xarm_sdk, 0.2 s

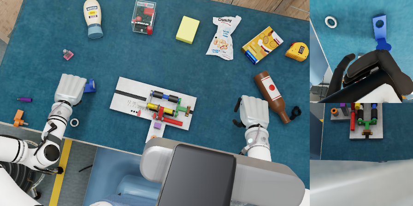R 389 -230 179, -6 50 -87, 99 -4 -10, 25, tips -31 82 134, -35 121 133, -30 80 72, -46 83 67, -64 89 60. L 363 308 106, -1 -31 -95, 100 4 -3, 26, tips 34 80 133, 39 122 132, 32 81 71, 49 85 65, 65 90 57. Camera 194 1 1125, 19 4 -98, 20 -98 0
right.set_servo_cartesian([388.8, -229.8, 179.4, -173.6, -29.4, 84.2])
right.set_gripper_position(221)
right.move_thumb(-30.5, 81.6, 134.0)
right.move_index(-35.0, 120.8, 133.3)
right.move_middle(-29.5, 80.0, 72.2)
right.move_ring(-46.4, 83.4, 66.5)
right.move_little(-63.7, 88.9, 60.0)
left.set_servo_cartesian([363.3, 307.5, 105.9, -178.2, 18.3, 93.1])
left.set_gripper_position(229)
left.move_thumb(33.9, 79.9, 133.4)
left.move_index(38.9, 121.6, 132.0)
left.move_middle(32.0, 80.5, 71.3)
left.move_ring(49.2, 85.4, 65.3)
left.move_little(65.4, 90.0, 57.3)

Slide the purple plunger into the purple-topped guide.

right.set_servo_cartesian([362.8, -295.8, 183.6, -175.6, -31.0, 84.6])
right.set_gripper_position(268)
right.move_thumb(-30.4, 82.5, 133.6)
left.set_servo_cartesian([358.9, 362.5, 101.6, -178.2, 4.2, 94.1])
left.set_gripper_position(284)
left.move_thumb(33.8, 80.5, 133.2)
left.move_index(38.8, 121.0, 131.8)
left.move_ring(49.1, 85.4, 65.2)
